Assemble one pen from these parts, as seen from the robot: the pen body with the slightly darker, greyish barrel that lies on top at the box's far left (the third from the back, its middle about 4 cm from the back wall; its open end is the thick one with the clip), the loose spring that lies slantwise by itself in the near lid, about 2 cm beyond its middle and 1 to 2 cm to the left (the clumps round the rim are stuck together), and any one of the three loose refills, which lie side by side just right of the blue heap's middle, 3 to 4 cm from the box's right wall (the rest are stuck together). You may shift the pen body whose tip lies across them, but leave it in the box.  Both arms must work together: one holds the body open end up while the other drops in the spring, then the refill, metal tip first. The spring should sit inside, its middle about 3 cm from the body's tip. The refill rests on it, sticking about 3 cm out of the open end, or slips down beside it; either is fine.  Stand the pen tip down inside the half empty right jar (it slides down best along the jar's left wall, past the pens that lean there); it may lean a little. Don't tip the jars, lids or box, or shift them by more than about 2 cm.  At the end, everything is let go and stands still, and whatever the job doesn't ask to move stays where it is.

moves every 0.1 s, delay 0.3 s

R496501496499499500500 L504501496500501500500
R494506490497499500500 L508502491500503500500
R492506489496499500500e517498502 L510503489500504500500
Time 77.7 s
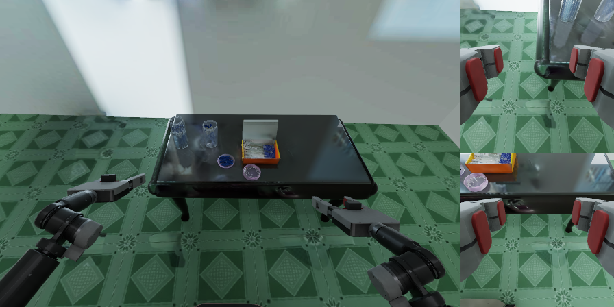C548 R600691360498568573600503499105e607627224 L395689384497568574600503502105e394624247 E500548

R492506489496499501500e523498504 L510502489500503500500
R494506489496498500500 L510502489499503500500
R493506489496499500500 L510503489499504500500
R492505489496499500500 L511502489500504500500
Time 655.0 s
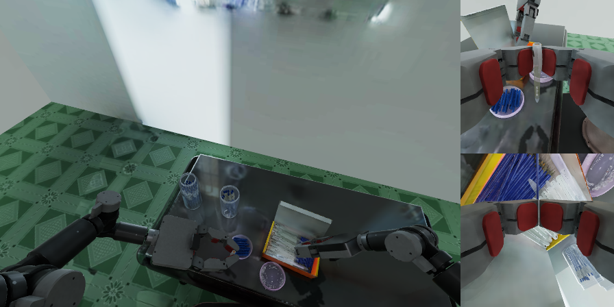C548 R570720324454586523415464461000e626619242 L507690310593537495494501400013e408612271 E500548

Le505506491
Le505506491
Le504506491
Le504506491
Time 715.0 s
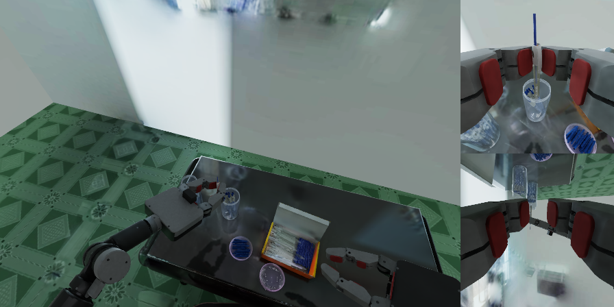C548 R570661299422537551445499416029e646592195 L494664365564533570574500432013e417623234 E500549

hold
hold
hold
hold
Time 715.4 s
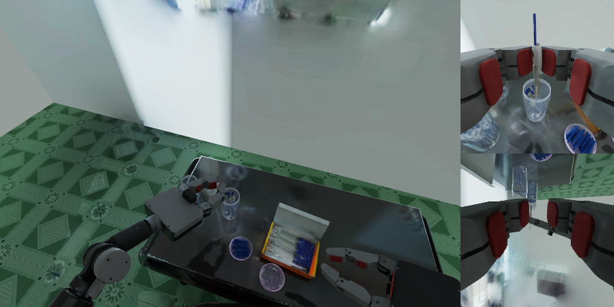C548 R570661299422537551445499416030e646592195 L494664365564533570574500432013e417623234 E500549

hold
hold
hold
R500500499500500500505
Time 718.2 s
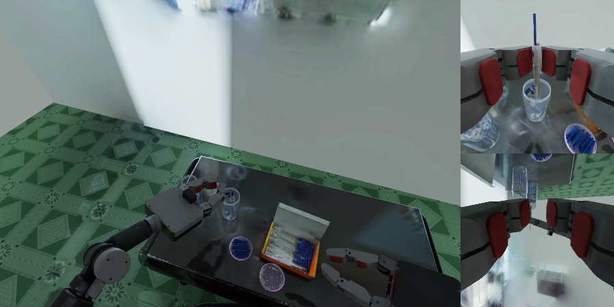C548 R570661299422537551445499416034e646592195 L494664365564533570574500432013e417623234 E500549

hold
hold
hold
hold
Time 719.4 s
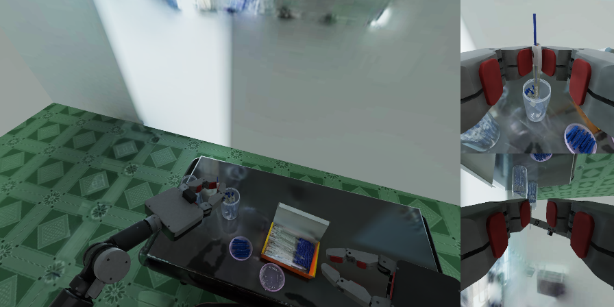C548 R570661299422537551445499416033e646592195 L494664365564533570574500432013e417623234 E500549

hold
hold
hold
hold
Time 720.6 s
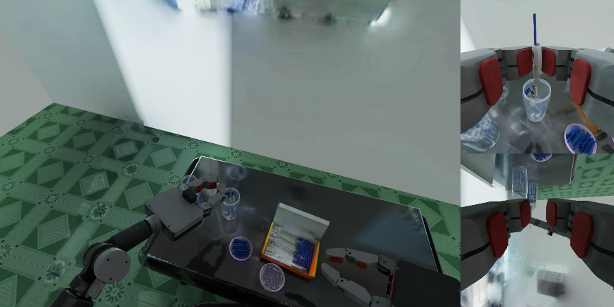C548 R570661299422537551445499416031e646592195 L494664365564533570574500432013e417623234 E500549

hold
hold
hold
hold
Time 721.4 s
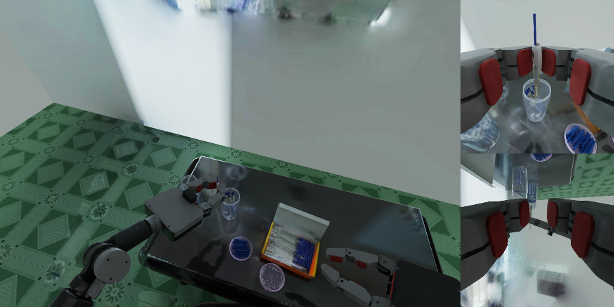C548 R570661299422537551445499416029e646592195 L494664365564533570574500432013e417623234 E500549

hold
hold
hold
hold
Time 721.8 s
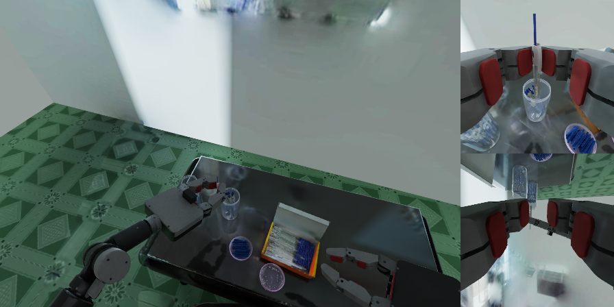C548 R570661299422537551445499416030e646592195 L494664365564533570574500432013e417623234 E500549

hold
hold
hold
hold
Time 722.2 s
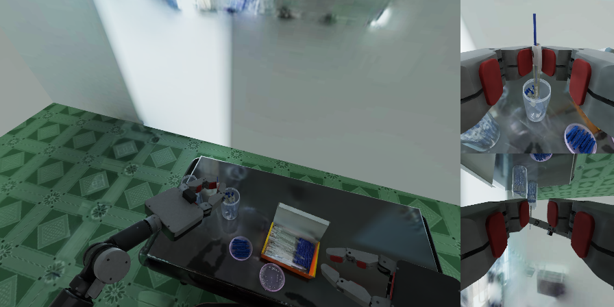C548 R570661299422537551445499416032e646592195 L494664365564533570574500432013e417623234 E500549

hold
hold
hold
hold
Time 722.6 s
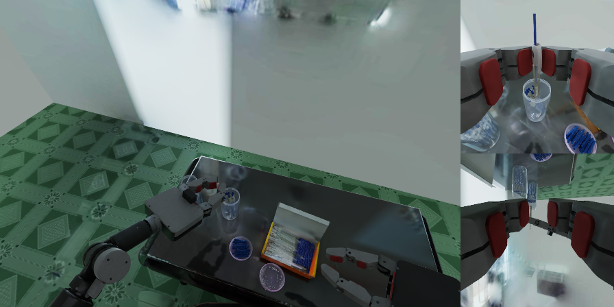C548 R570661299422537551445499416033e646592195 L494664365564533570574500432013e417623234 E500549

hold
hold
hold
hold
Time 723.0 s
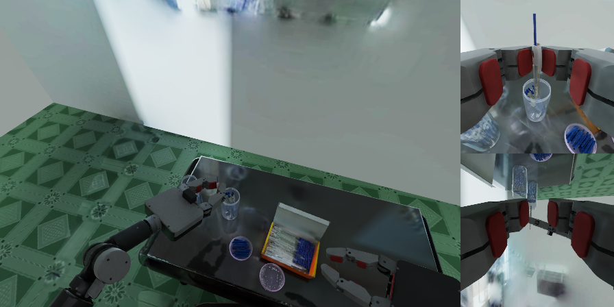C548 R570661299422537551445499416033e646592195 L494664365564533570574500432013e417623234 E500549

hold
hold
hold
hold
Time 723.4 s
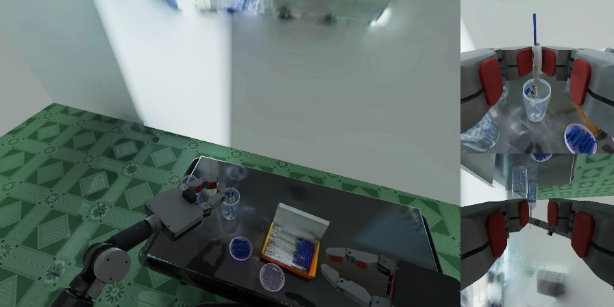C548 R570661299422537551445499416034e646592195 L494664365564533570574500432013e417623234 E500549

hold
hold
hold
hold
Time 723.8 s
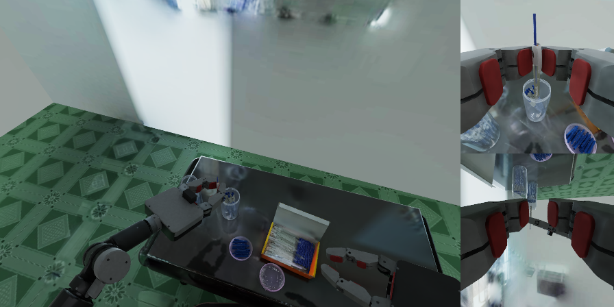C548 R570661299422537551445499416034e646592195 L494664365564533570574500432013e417623234 E500549

hold
hold
hold
hold
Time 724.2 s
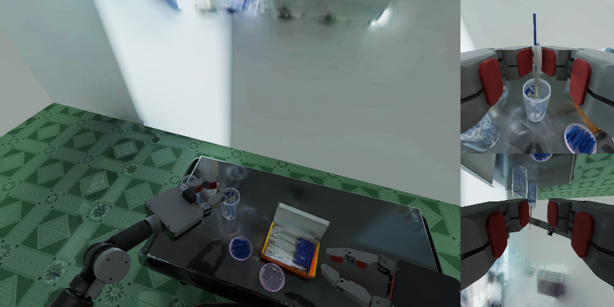C548 R570661299422537551445499416034e646592195 L494664365564533570574500432013e417623234 E500549

hold
hold
hold
hold
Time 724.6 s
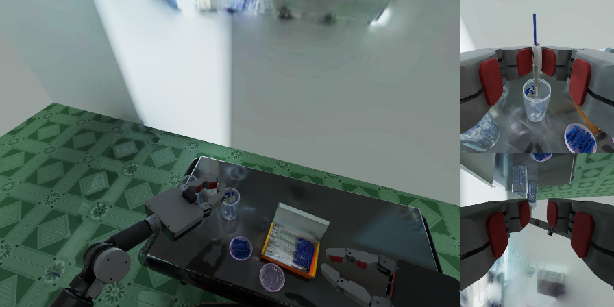C548 R570661299422537551445499416033e646592195 L494664365564533570574500432013e417623234 E500549

hold
hold
hold
hold
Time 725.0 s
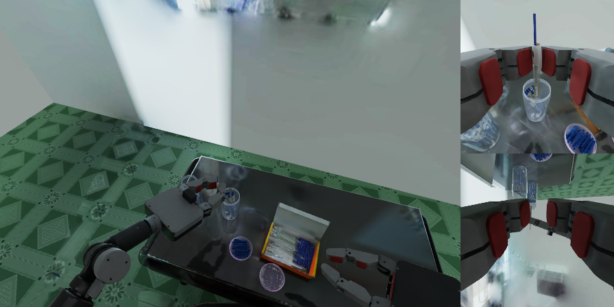C548 R570661299422537551445499416034e646592195 L494664365564533570574500432013e417623234 E500549

hold
hold
hold
hold
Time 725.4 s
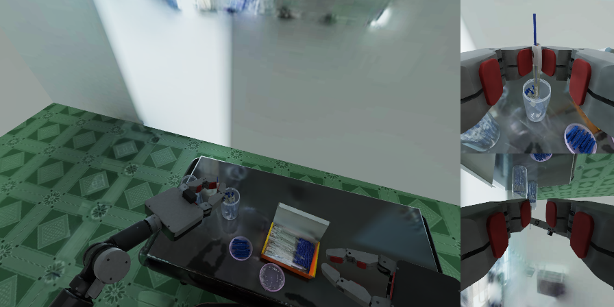C548 R570661299422537551445499416034e646592195 L494664365564533570574500432013e417623234 E500549

hold
hold
hold
hold
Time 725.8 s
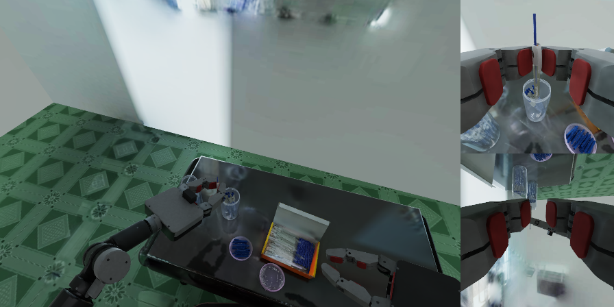C548 R570661299422537551445499416033e646592195 L494664365564533570574500432013e417623234 E500549

hold
hold
hold
hold
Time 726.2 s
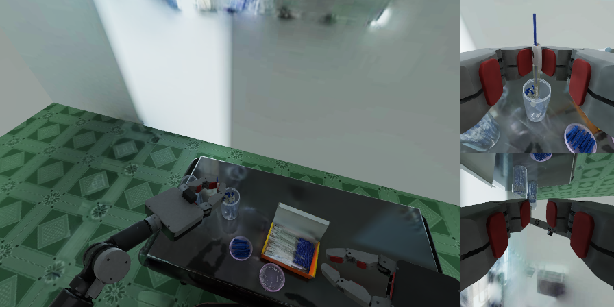C548 R570661299422537551445499416032e646592195 L494664365564533570574500432013e417623234 E500549

hold
hold
hold
hold
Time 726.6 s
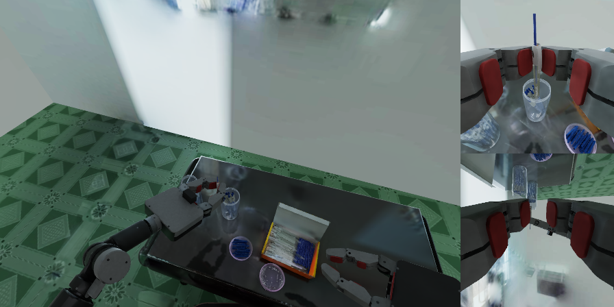C548 R570661299422537551445499416030e646592195 L494664365564533570574500432013e417623234 E500549

hold
hold
hold
hold
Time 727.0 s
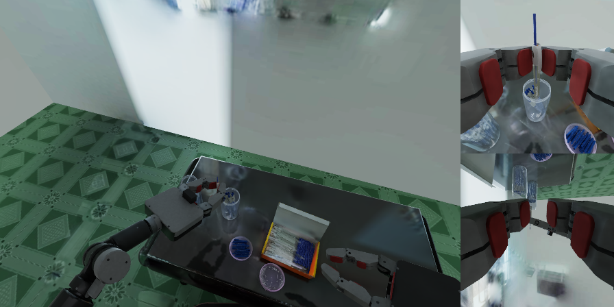C548 R570661299422537551445499416030e646592195 L494664365564533570574500432013e417623234 E500549

hold
hold
hold
Le505499498
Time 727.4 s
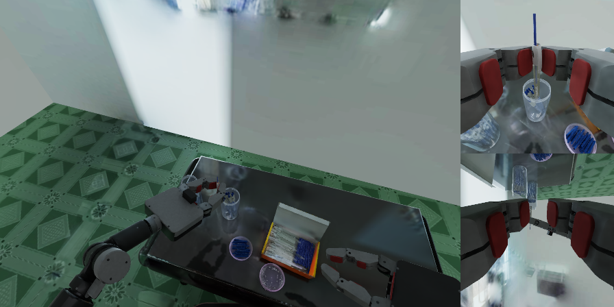C548 R570661299422537551445499416031e646592195 L494664365564533570574500432013e417623234 E500549

L504501504501499500500e504499502
L507503510502499501500
L510504510503500501500
L506501508
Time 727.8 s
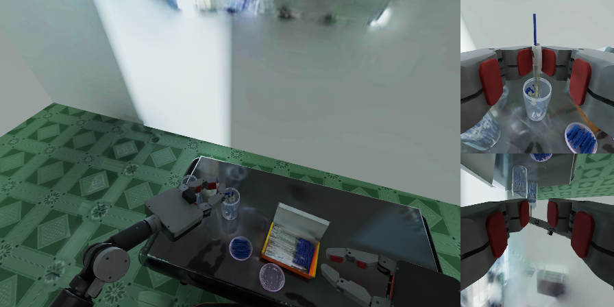C548 R570661299422537551445499416032e646592195 L494665365563533570574500433013e418623234 E500549

L506504506
L507506507
L507506508
L505504506e496500510
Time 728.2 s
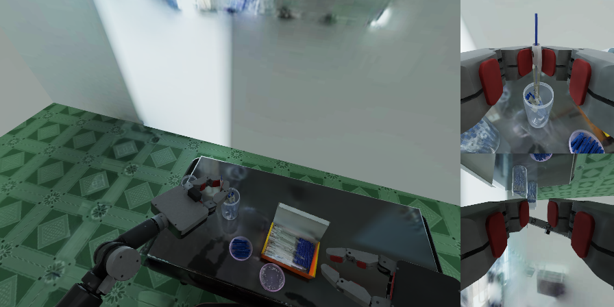C548 R570661299422537551445499416032e646592195 L498666369563532571574503433014e418623237 E500549

L503505503e493501507
L502508501
L501509501
L501507501
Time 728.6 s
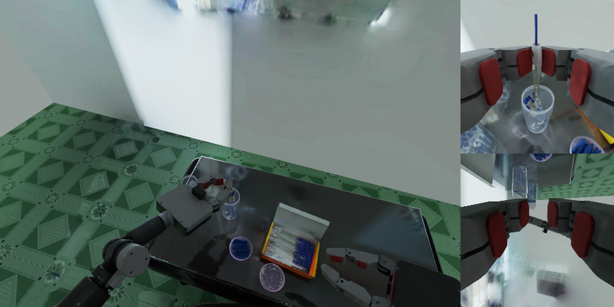C548 R570661299422537551445499416031e646592195 L501668371563531571575502433014e418623241 E500549

L500506500
L500505500
L500506500
R500500500500500500505 L499505500
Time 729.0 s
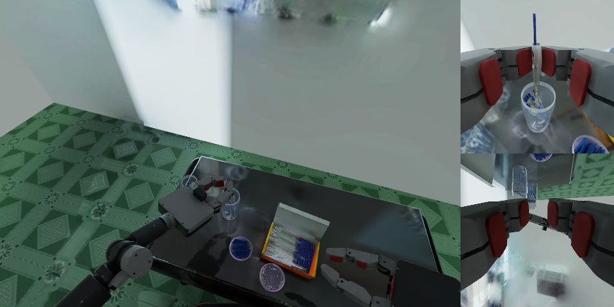C548 R570661299422537551445499416033e646592195 L501672372563531571575503433014e416623243 E500548

R500500500 L499504499
L500504500
L500504500
L500503500
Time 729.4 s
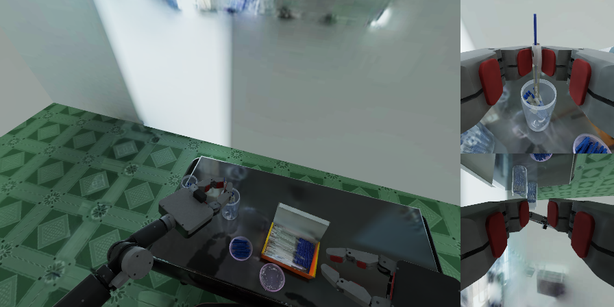C548 R570661299422537551445499416033e646592195 L500674371563531571574503433014e415623244 E500548

L500503500
L500503500
L500502500
L499502500
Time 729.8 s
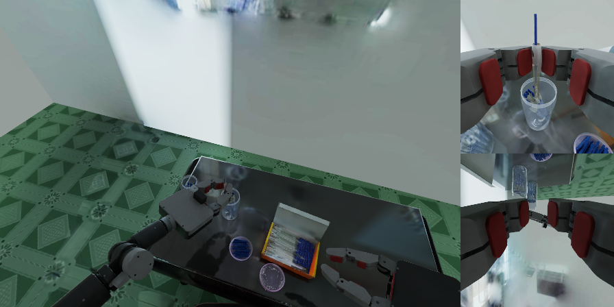C548 R570661299422537551445499416033e646592195 L500675371563531571574503433014e414623244 E500548

L499502499
L500502499
L500502500
L500502500
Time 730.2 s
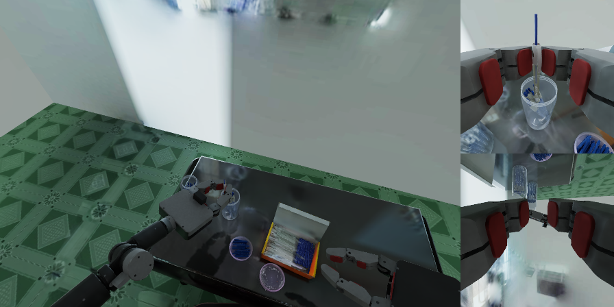C548 R570661299422537551445499416034e646592195 L500676371563531571574503433014e414623245 E500548

L500502500
L500502500
L500502500
L499502500
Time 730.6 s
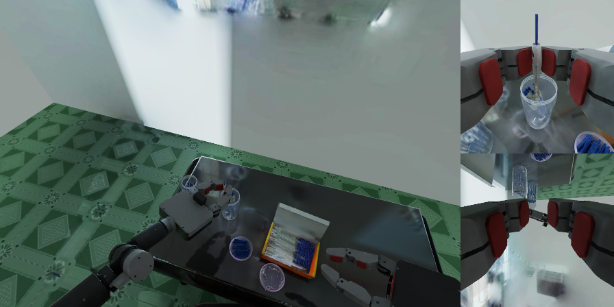C548 R570661299422537551445499416034e646592195 L500677371563531571574503433014e413623245 E500548

hold
hold
hold
hold
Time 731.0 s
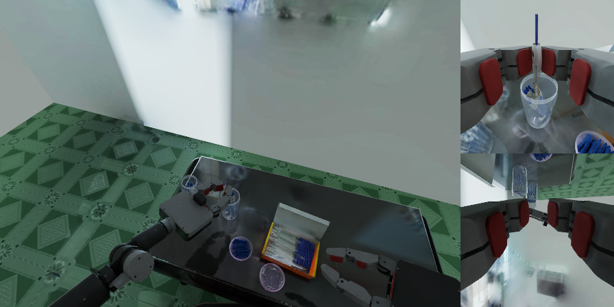C548 R570661299422537551445499416034e646592195 L500678371563531571574503433014e413623246 E500548

hold
hold
hold
hold
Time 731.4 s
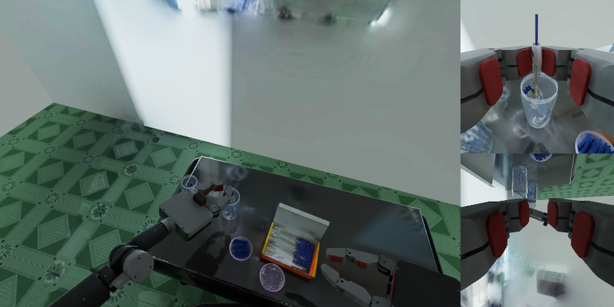C548 R570661299422537551445499416034e646592195 L500678371563531571574503433014e413623246 E500548

hold
hold
hold
hold
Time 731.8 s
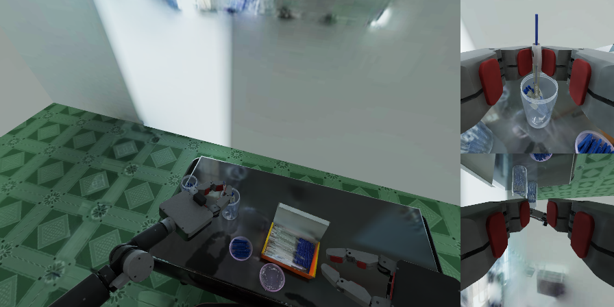C548 R570661299422537551445499416034e646592195 L500678371563531571574503433014e413623246 E500548

hold
hold
hold
hold
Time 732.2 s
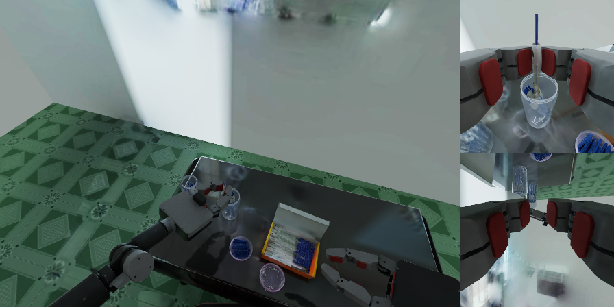C548 R570661299422537551445499416033e646592195 L500678371563531571574503433014e413623246 E500548

hold
hold
hold
hold
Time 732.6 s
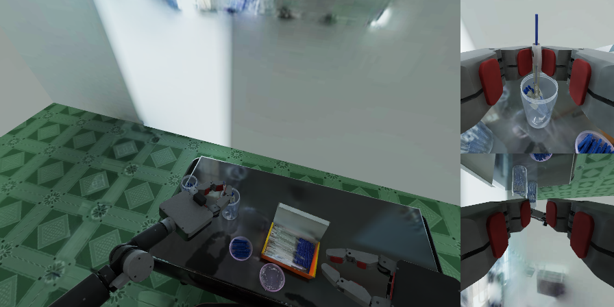C548 R570661299422537551445499416034e646592195 L500678371563531571574503433014e413623246 E500548

hold
hold
hold
hold
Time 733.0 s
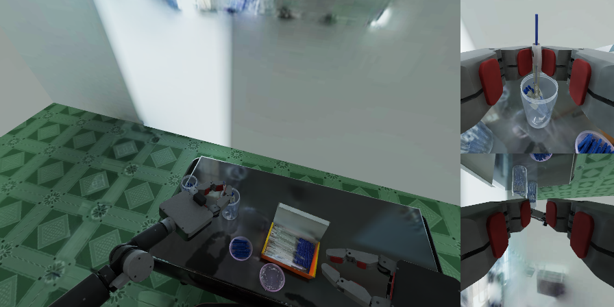C548 R570661299422537551445499416033e646592195 L500678371563531571574503433014e413623246 E500548

hold
hold
hold
hold
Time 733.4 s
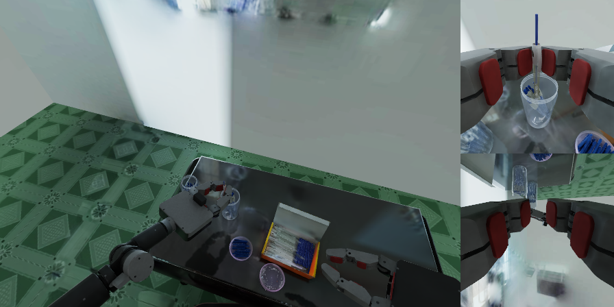C548 R570661299422537551445499416031e646592195 L500678371563531571574503433014e413623246 E500548

hold
hold
hold
hold
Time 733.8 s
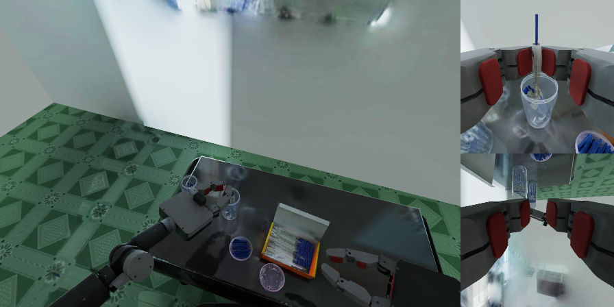C548 R570661299422537551445499416030e646592195 L500678371563531571574503433014e413623246 E500548

hold
hold
hold
hold
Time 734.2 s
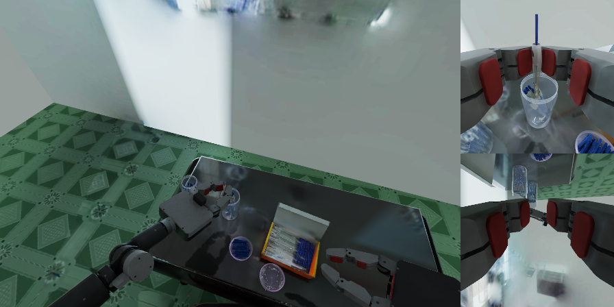C548 R570661299422537551445499416031e646592195 L500678371563531571574503433013e413623246 E500548

hold
hold
hold
hold
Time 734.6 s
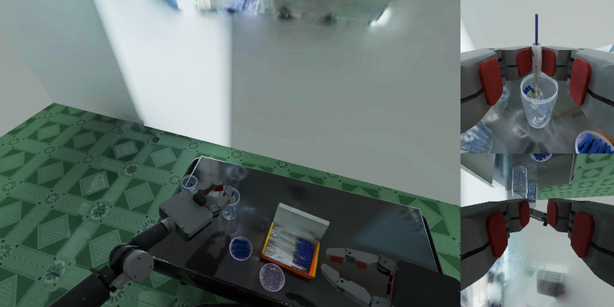C548 R570661299422537551445499416029e646592195 L500678371563531571574503433013e413623246 E500548

hold
hold
hold
hold
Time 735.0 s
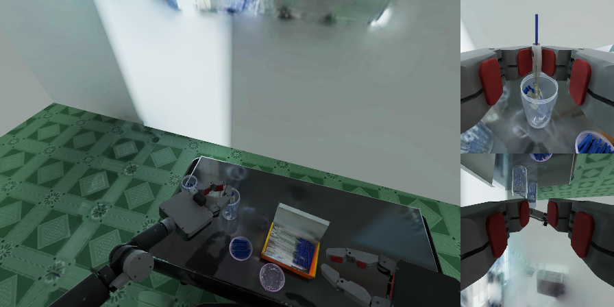C548 R570661299422537551445499416030e646592195 L500678371563531571574503433013e413623246 E500548

hold
hold
hold
hold
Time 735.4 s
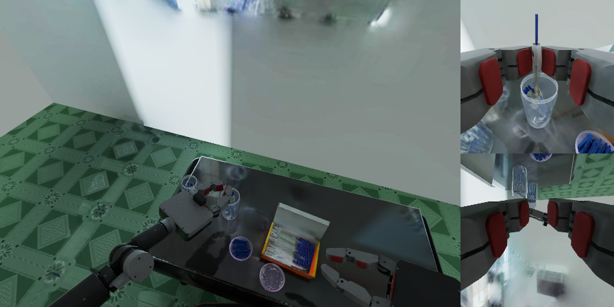C548 R570661299422537551445499416031e646592195 L500678371563531571574503433013e413623246 E500548

hold
hold
hold
R500500500500500500505
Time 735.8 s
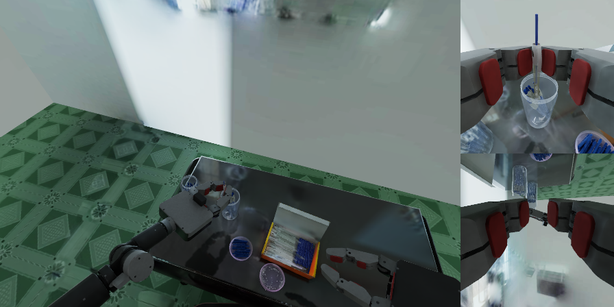C548 R570661299422537551445499416033e646592195 L500678371563531571574503433013e413623246 E500548

hold
hold
hold
hold
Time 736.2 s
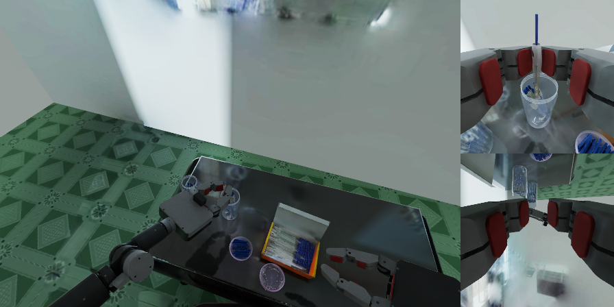C548 R570661299422537551445499416034e646592195 L500678371563531571574503433013e413623246 E500548

hold
hold
hold
hold
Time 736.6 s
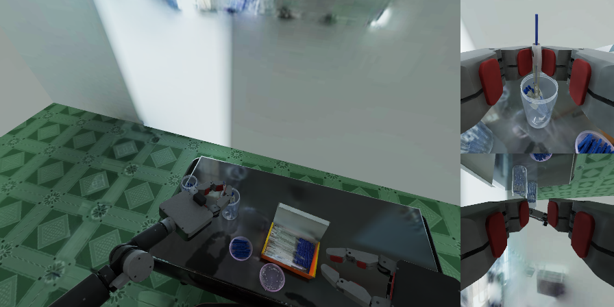C548 R570661299422537551445499416034e646592195 L500678371563531571574503433013e413623246 E500548

hold
hold
hold
hold
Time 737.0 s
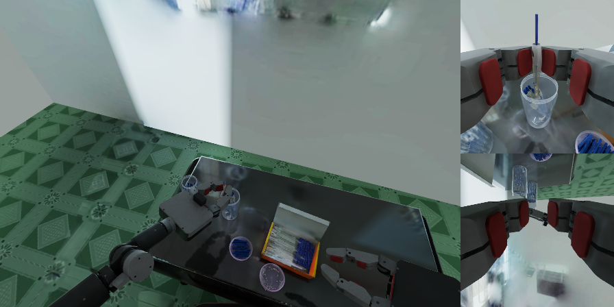C548 R570661299422537551445499416033e646592195 L500678371563531571574503433013e413623246 E500548

hold
hold
hold
hold
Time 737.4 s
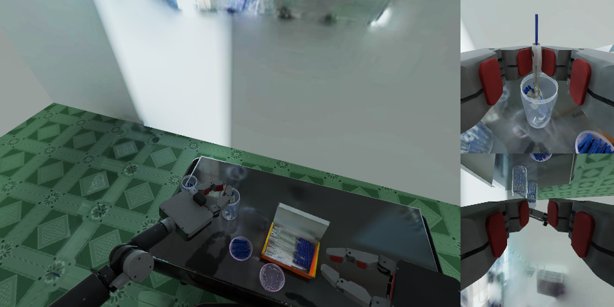C548 R570661299422537551445499416034e646592195 L500678371563531571574503433013e413623246 E500548

hold
hold
hold
hold
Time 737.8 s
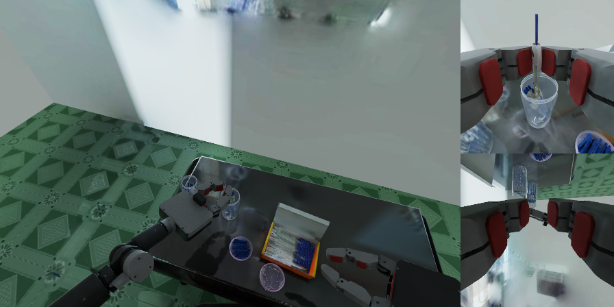C548 R570661299422537551445499416034e646592195 L500678371563531571574503433013e413623246 E500548

hold
hold
hold
hold
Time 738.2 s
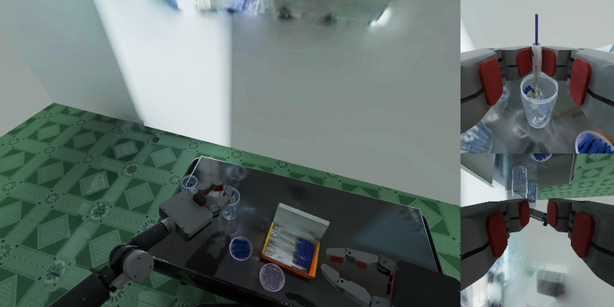C548 R570661299422537551445499416034e646592195 L500678371563531571574503433013e413623246 E500548

hold
hold
hold
hold
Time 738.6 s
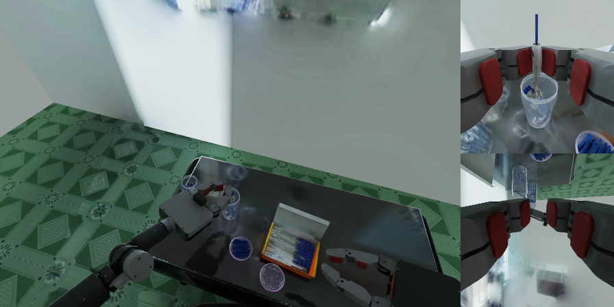C548 R570661299422537551445499416032e646592195 L500678371563531571574503433013e413623246 E500548

L500501500
L500502500
L500502500
L500502500
